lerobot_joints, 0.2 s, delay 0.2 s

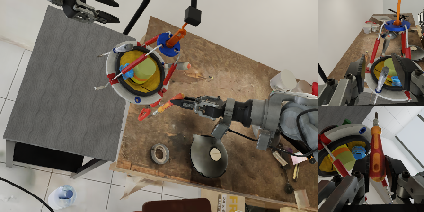R joints 94 39 -138 117 -53 25 32, 395 -72 333, 15 82 -55, -64 51 58, 22. L joints -28 -19 58 -92 -77 9 56, 518 140 411, 25 -92 -29, -97 -25 -1, 36. Camera 82 235 926, 40 -37 -84, 11 -89 44
{"right_j1.pos": 94.5, "right_j2.pos": 38.5, "right_j3.pos": -138.0, "right_j4.pos": 117.4, "right_j5.pos": -52.6, "right_j6.pos": 24.5, "right_j7.pos": 32.2, "right_grip.pos": 22, "left_j1.pos": -27.8, "left_j2.pos": -18.5, "left_j3.pos": 57.9, "left_j4.pos": -92.4, "left_j5.pos": -77.1, "left_j6.pos": 9.0, "left_j7.pos": 56.3, "left_grip.pos": 36}

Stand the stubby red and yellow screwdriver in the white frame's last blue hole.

{"right_j1.pos": 97.7, "right_j2.pos": 46.5, "right_j3.pos": -132.1, "right_j4.pos": 121.4, "right_j5.pos": -56.5, "right_j6.pos": 19.1, "right_j7.pos": 26.0, "right_grip.pos": 0, "left_j1.pos": -27.8, "left_j2.pos": -18.5, "left_j3.pos": 57.9, "left_j4.pos": -92.4, "left_j5.pos": -77.1, "left_j6.pos": 9.0, "left_j7.pos": 56.3, "left_grip.pos": 36}
